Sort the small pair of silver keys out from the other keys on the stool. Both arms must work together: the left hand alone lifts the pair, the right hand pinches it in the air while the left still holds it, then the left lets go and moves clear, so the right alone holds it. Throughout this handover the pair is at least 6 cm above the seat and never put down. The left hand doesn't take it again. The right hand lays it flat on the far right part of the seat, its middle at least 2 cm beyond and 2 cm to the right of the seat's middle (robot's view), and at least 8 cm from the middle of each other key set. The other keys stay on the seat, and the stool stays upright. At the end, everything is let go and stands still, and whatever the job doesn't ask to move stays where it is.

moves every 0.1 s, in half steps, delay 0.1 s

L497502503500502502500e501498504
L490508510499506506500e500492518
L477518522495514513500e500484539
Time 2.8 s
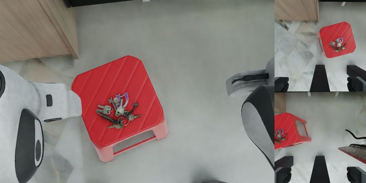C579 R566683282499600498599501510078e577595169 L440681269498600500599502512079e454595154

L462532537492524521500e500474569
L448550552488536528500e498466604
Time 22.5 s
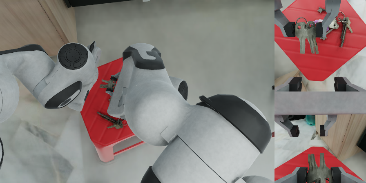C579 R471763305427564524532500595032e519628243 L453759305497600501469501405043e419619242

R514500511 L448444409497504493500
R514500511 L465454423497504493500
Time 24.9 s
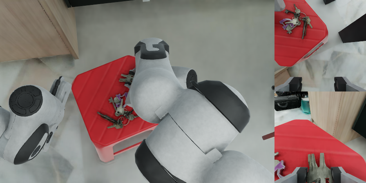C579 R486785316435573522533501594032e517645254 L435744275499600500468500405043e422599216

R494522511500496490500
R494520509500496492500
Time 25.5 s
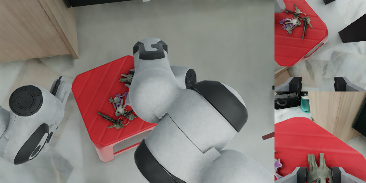C579 R486787316436574521533501594032e517647254 L435744276499600500468500405043e422599216

R492512507501498494500
R493510505
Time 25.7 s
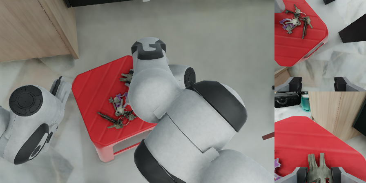C579 R486787317437575521532501595032e517647254 L435744276499600500468500405043e422599216

R496508501
hold
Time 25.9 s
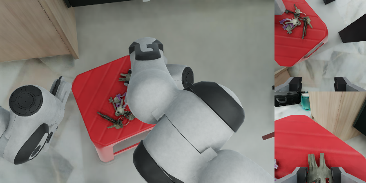C579 R485788317438575521532500595032e516648254 L435744276499600500468500405043e422599216

hold
R503496503
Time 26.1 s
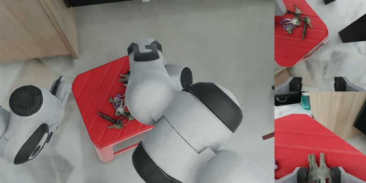C579 R485789317438576520532500595032e516649254 L435744276499600500467500405043e422599216

R504496501
R504496501
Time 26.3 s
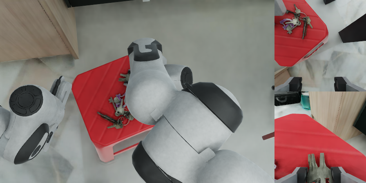C579 R485789317438576521532500595032e516649254 L435744276499600500467500405043e422599216

hold
hold
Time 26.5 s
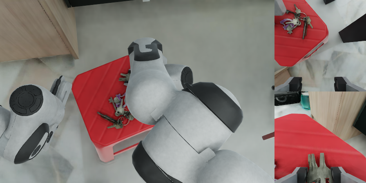C579 R485789318438576521532500595032e516649254 L435744276499600500467500406043e422599216

R500498498
R500498498
R500498498
R500496498500500500518
R500496498500500500518
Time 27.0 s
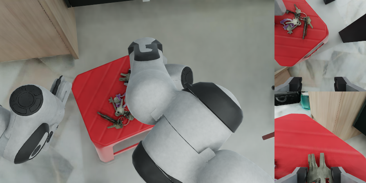C579 R485789318438576521532500595034e516649254 L435744276499600500467500406043e422599216

R500494498500500500513
R500492498
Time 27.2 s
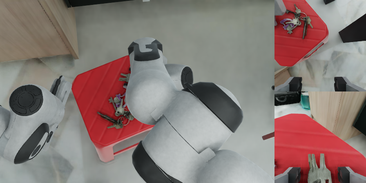C579 R485789318438576521532500595051e516649254 L435744276499600500467500405043e422599216

R500488498
R500486498
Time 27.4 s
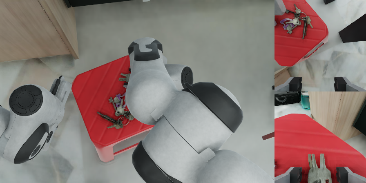C579 R485789318438576521532500595048e516649254 L435744276499600500467500405043e422599216

R503474497
R503464497
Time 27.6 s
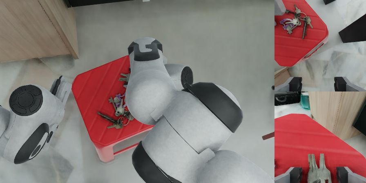C579 R485789318438576521532500595048e516649254 L435744276500600500468500405043e421600216

R516448499
R529436500
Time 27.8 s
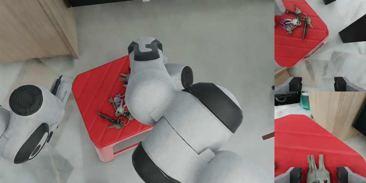C579 R486788318438576521532500595048e516648253 L435744276500600500468500405043e421600216

R554426503
R573422503
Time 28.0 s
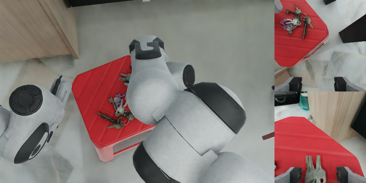C579 R487785319439576522533499594048e516646253 L435744276500600500468500405043e421600216

R581428503
R580440501497498505500
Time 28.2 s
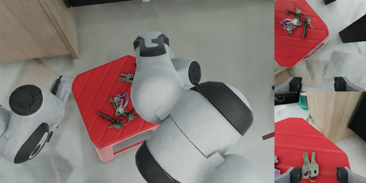C579 R492780321440577522533498594048e518642253 L435744276500600500468500405043e421600216

R570452498497498505500
R556462498497496505500
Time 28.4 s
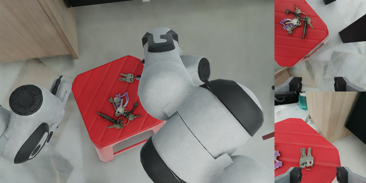C579 R498777322440577523533498594048e520638253 L435744276500600500468500405043e421600216

R536470493497496503500
R526474493499496504500
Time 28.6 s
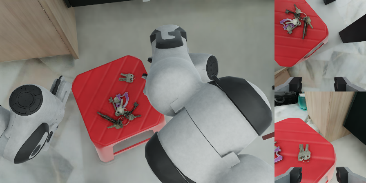C579 R503775323440577522534499594048e522636254 L435744276500600500468500405043e421600216

R522476492
R522478494499494504500
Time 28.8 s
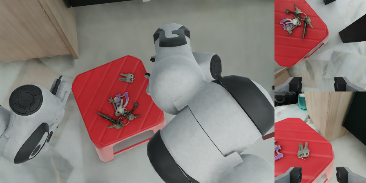C579 R505774323440577522534499594048e523636254 L435744276500600500468500405043e421600216

R524478495499494504500
R521478496499496504500
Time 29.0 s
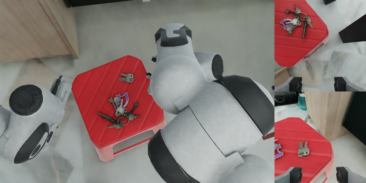C579 R506774323440577522534499594048e524635254 L435744276500600500468500405043e421600216

R521478496
R519476496499496504500
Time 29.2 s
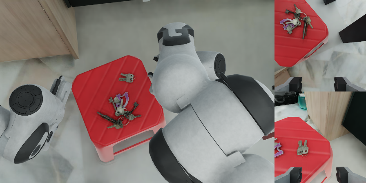C579 R507774323440577522534500594048e524635255 L435744276500600500468500405043e421600216

R517478495499496504500
R513478495499496504500
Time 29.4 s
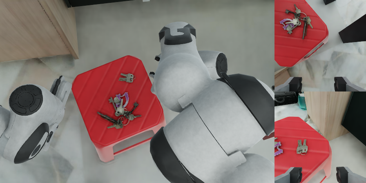C579 R508773323440577522534500594048e525635255 L435744276500600500468500405043e421600216

R509480494499496504500
R506482491499496504500
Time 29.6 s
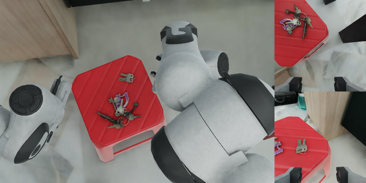C579 R509773324440577522534500594048e525634255 L435744276500600500468500405043e421600216

R504482491499496504500
R504482493499494504500
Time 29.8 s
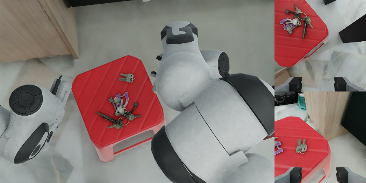C579 R509773324440577522534500594048e525634255 L435744276500600500468500405043e421600216

R503484495
R503488497
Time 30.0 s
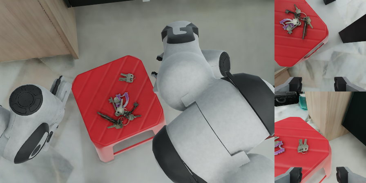C579 R510772323439577521533500595048e526633255 L435744276500600500468500405043e421600216

R501494496
R497500495
